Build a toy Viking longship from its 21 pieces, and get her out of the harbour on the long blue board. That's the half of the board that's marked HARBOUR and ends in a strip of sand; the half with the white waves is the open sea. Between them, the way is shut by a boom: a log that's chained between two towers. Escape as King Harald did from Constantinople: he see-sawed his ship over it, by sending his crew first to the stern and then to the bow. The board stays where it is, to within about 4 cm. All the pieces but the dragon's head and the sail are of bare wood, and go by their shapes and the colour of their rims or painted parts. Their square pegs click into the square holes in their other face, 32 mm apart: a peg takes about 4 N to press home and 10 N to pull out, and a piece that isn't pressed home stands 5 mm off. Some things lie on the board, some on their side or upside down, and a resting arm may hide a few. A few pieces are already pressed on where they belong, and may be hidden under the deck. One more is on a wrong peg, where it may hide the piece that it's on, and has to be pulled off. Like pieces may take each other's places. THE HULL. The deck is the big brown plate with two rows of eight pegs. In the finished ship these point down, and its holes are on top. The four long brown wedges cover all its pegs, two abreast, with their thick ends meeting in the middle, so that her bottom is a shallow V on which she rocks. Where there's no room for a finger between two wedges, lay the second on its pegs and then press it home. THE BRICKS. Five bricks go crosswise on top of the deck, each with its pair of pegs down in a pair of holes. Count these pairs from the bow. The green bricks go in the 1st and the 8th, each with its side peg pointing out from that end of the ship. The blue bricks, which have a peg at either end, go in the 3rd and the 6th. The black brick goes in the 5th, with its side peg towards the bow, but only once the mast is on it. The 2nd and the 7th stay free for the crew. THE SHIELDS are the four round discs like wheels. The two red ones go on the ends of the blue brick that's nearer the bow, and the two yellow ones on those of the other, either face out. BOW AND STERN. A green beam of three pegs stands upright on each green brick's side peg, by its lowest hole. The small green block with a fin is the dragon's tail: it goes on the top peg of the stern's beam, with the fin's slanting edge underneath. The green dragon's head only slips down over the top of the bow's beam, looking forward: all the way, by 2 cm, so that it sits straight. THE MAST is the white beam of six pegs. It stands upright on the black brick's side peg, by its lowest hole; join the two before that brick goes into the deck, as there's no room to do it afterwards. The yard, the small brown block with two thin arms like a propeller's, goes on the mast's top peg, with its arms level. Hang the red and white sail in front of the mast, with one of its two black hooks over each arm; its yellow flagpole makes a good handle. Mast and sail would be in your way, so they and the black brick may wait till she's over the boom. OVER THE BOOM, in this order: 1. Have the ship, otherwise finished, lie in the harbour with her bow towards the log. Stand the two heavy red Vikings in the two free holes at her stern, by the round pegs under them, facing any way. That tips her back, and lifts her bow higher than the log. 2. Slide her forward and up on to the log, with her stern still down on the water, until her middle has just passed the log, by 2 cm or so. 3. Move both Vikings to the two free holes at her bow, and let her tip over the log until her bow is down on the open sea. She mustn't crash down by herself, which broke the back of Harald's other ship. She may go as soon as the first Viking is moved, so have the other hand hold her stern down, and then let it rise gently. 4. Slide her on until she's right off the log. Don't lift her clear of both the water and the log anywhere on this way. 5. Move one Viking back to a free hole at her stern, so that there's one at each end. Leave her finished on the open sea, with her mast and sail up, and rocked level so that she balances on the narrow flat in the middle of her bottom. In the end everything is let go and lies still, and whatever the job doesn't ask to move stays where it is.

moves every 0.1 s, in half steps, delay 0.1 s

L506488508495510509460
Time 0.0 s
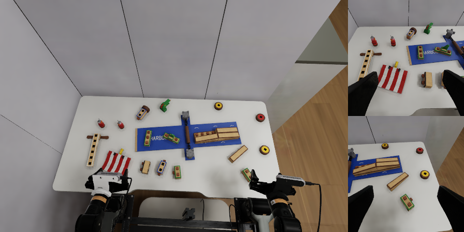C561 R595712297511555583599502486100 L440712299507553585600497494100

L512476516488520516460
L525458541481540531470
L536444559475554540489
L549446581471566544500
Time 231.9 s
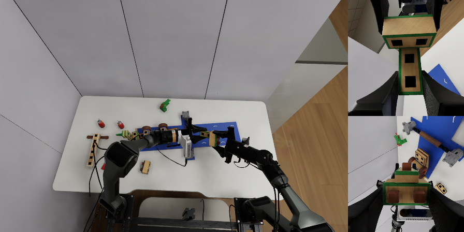C561 R546713334433549556502576435063 L539722345598510515501578437031

L501506501
L501504501
L501504501
L499504501
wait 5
R500500500500500500514
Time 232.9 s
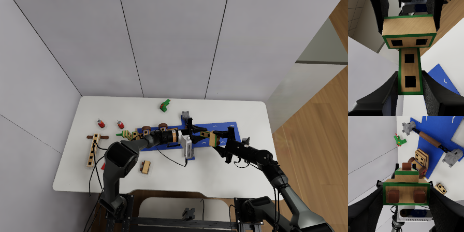C561 R546713334434549556502576435063 L539722345598510515501578437031

R500500500500500500513
R500500500500500500508
L501496499
L501494496
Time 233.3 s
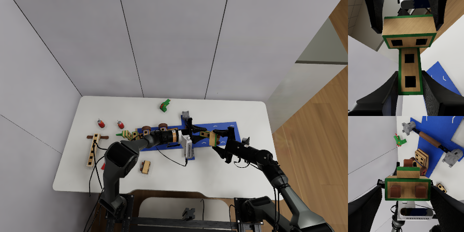C561 R546713334434549556502576435074 L539724346598512516500578437031

L501494496
R515488486 L501494496
R528476474 L501496496
R538468464
R540464458
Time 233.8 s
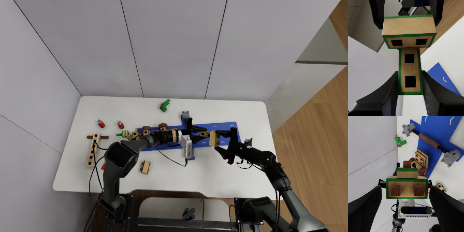C561 R549712332434550557501576435074 L539723345598511515501578437031

R524472470 L496468502505500494490
R509480484 L493436505512498489490
R500486494 L476404542503480484490
R501486501 L461384580495462479490
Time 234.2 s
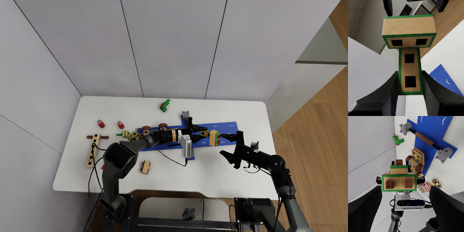C561 R553709327433550555502575434074 L539718345598508516503579439031

R500486503 L442400620472444478490
R500488503 L427424642456434477490
R500490503 L417456641445432475490
R500494500 L411474633440434474490
